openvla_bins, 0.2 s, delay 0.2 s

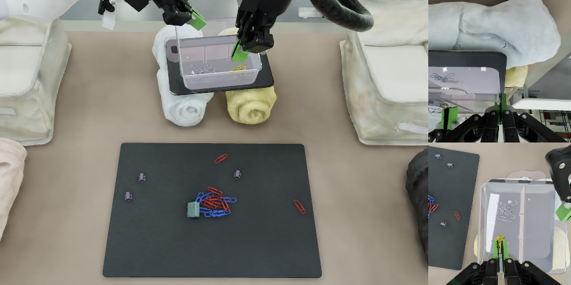R 45 -159 778, -34 59 73, -18 -81 56, 7. L -34 -233 844, 62 40 67, -12 -79 59, 3. Camera 701, 1 -57 -82

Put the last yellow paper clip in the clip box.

128 128 129 128 128 128 0 128 128 128 128 128 128 0
